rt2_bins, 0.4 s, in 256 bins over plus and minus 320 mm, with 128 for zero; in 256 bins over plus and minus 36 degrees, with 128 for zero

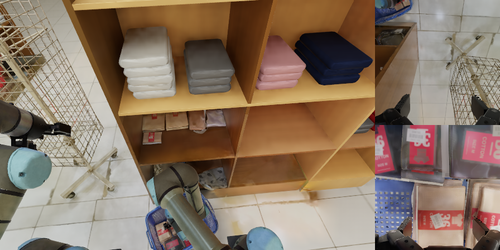R 298 29 -535, 4 2 -100, -40 92 0, 88. L 374 375 414, 47 3 -88, -3 100 1, 88. Camera -110 -64 951, 66 -4 -75, -9 -100 -3

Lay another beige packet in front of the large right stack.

0 128 128 125 128 128 128 0 128 128 128 128 128 128 0
